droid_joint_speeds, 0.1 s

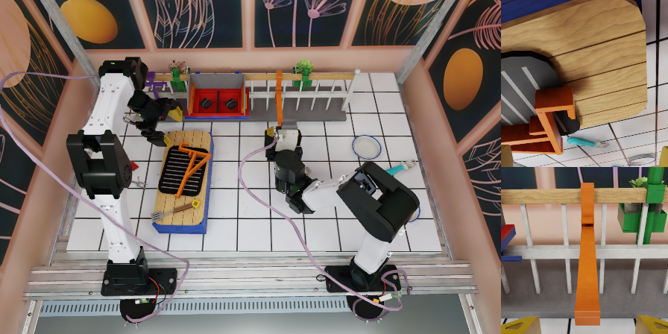R joints 43 100 37 59 44 3, 388 -96 160, 100 -1 -7, -1 -100 0, 48. L joints -1 122 117 -87 28 -71, 401 223 153, -4 -47 -88, 95 -30 12, 70. Camera -164 1 945, 48 0 -88, -1 -100 0

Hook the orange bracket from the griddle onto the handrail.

[0.00, 0.00, 0.00, 0.00, 0.00, 0.00, 0.48, 0.01, 0.01, 0.00, -0.01, 0.02, 0.03, 0.23]
